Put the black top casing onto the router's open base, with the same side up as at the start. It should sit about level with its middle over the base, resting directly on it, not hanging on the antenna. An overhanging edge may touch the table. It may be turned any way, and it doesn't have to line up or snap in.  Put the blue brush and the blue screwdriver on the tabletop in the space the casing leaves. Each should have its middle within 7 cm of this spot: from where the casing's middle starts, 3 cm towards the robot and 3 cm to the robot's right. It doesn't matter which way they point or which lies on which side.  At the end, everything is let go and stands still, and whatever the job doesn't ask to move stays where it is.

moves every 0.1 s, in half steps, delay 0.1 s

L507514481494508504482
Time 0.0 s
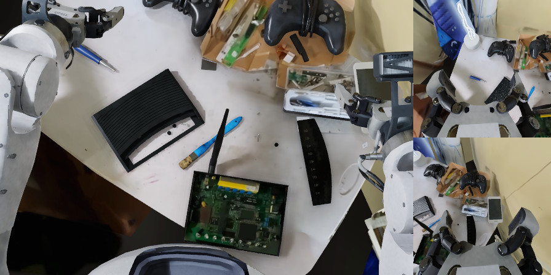C576 R568694319498555583600499503127e567692195 L452690353521559578597499475126e419678233

L515530463487514509482
L520538454483518511469
L522538454485518509479
L520536452485518509469
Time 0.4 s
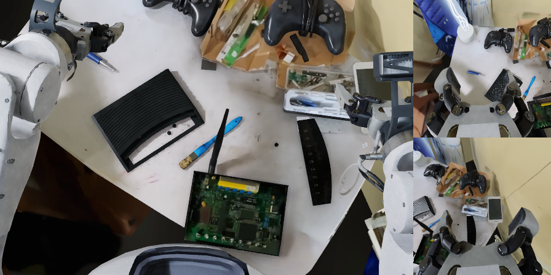C576 R568694319498555583600499503127e567692195 L455696345525567569594501465093e417678232

L520538450483518511479
L520536452483518511469
L520538454485518511479
L520538454485518511469
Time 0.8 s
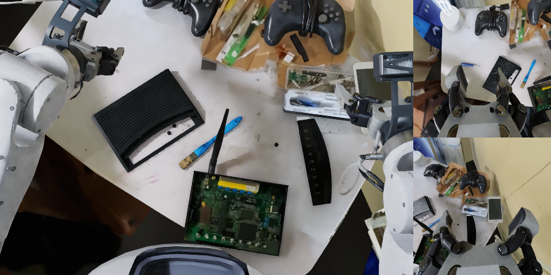C576 R568694319498555583600499503127e567692195 L459703336527577558588504454057e414677231

L520538452483520509479e472488504
L520536452483520509470e469486509
L514536455485518513479
L518536454485518511487
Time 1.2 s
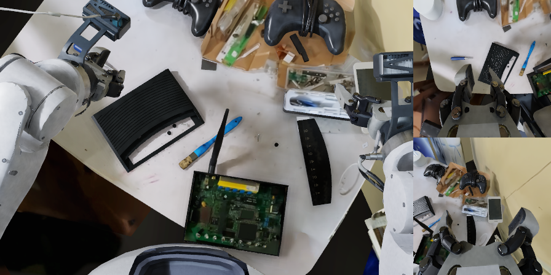C576 R568694319498555583600499503127e567692195 L462711327528585545582504442021e410676232

L520536454485518511500
L518536454485518511500e477484518
L520536454483520509500e474480522
L515538457483518511500
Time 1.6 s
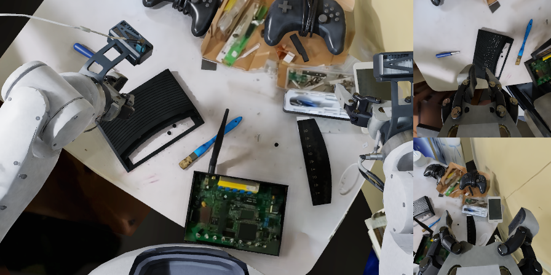C576 R568694319498555583600499503127e567692195 L466718317527591531573502432019e408674234

L516536455485518511500
L518536452485518511500e488484523
L520536454485518511500e484480531
L513534461487516511500
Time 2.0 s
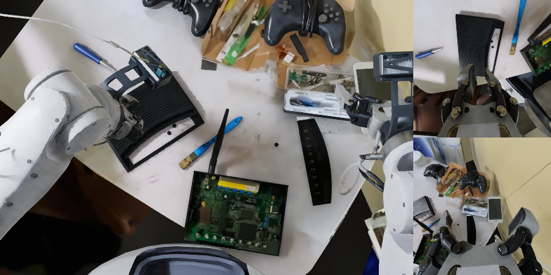C576 R568694319498555583600499503127e567692195 L469725308523596518564499423019e406672238

L513528465487514509500
L512522471489512507500e492484527
L509512485494508504500e482476530
L499512490496506506500
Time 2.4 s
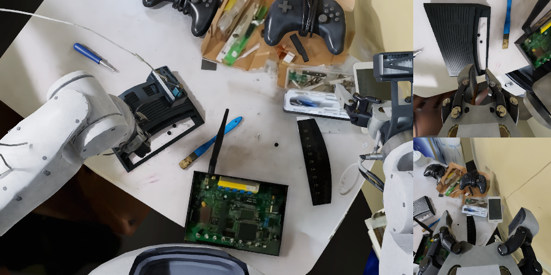C576 R568694319498555583600499503127e567692195 L472729303519598509558496419019e405670242

L505512486496506504500
L507512485494506502500e490482523
L507510487494506502500e486474529
L498508494498504506500
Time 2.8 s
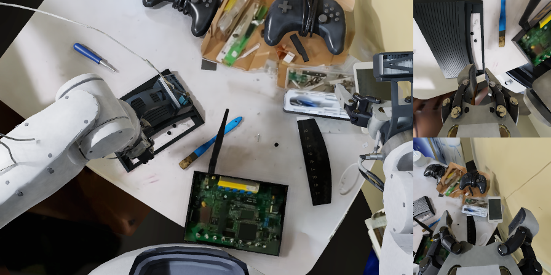C576 R568694319498555583600499503127e567692195 L473731300518598505555494417019e404667245

L503510490496504504500
L505510488496504502500
L503506492e488476525
L502502496e486476523
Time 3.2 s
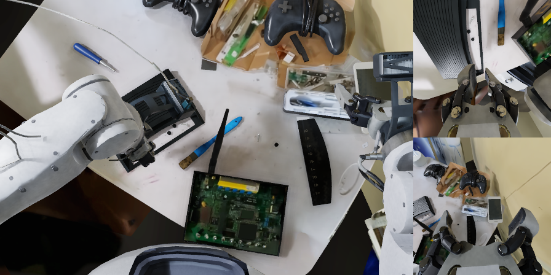C576 R568694319498555583600499503127e567692195 L474733298517598502553492416019e403665248

L492500505
hold
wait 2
L508518503500498500500
L519536509500496500500
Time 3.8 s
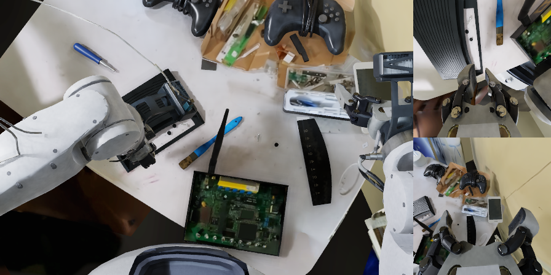C576 R568694319498555583600499503127e567692195 L473734299516599503554494416019e403663250

L518542505
L512538503e513496517
L504534500e505490518
L498530500
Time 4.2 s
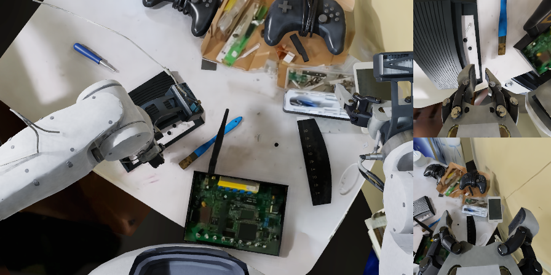C576 R568694319498555583600499503127e567692195 L477741300517599503554493416019e406664252

L498522498
L502514500
L504512498
L502514498
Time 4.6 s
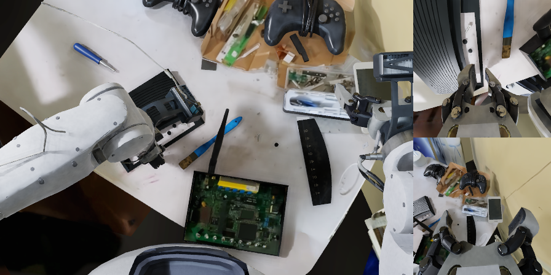C576 R568694319498555583600499503127e567692195 L476744300516599503555494417019e406663253

L502510496498500500482e499492510
L502506494498500500482e497488512
L498506494500500502491
L498504496500500502495
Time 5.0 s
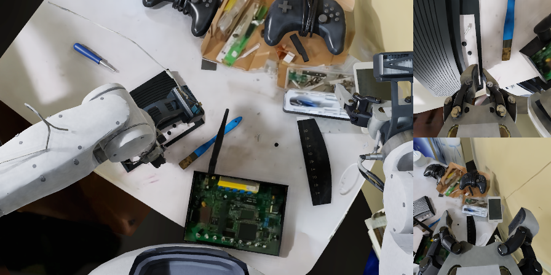C576 R568694319498555583600499503127e567692195 L477745300516599503555494417006e406662254

L498498496500500500495
L498490496498500500495
L493470485498504500495
L490450477500508500495
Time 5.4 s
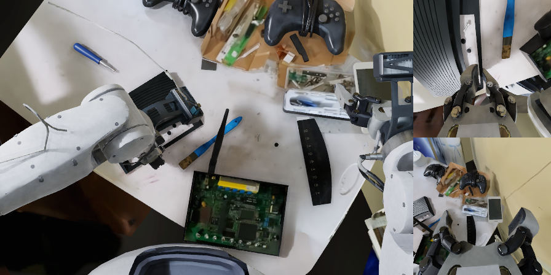C576 R568694319498555583600499503127e567692195 L476744299516599502555493417006e405661254

L483444461502514500495
L478446446502518498495e443460490
L485468459500512498495e461470495
L493488485
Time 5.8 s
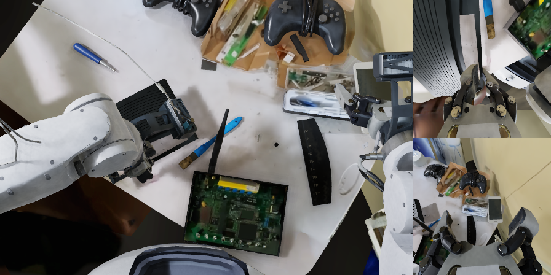C576 R568694319498555583600499503127e567692195 L472735291516599501547493412006e397657253

L502498498
hold
hold
L500488478500504500495
L497478456500510500495
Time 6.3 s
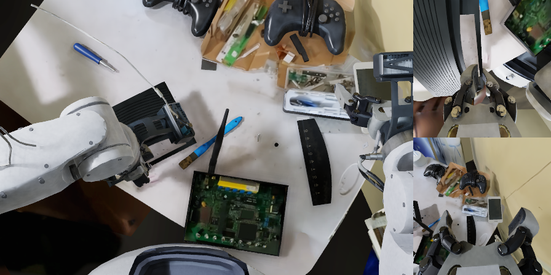C576 R568694319498555583600499503127e567692195 L472733289516599501546494411007e394655252

L495476442500514500495
L493476440500514500495
L497476442500514500495e476472498
L497476442498514500495e478470504
